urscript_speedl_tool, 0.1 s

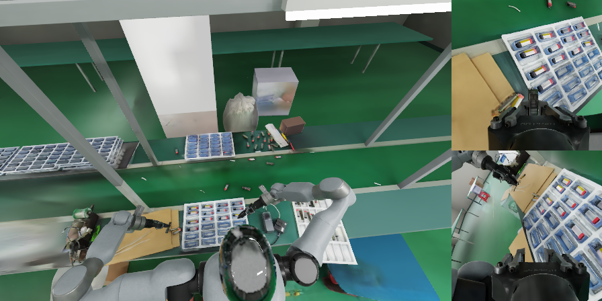R 56 1122 396, -81 47 -34, 17 75 64, 34. L -396 1165 356, 57 80 16, 79 -49 -37, 16. Camera 1298, -2 77 64, 100 3 0

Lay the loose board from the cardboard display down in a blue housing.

speedl(in_tool([0.032, -0.061, -0.013, 0.37, 0.44, 0.37]), a=5) # right
rq_move(170) # right
speedl(in_tool([0.043, 0.103, 0.044, -0.24, 0.11, -0.12]), a=5) # left
rq_move(224) # left
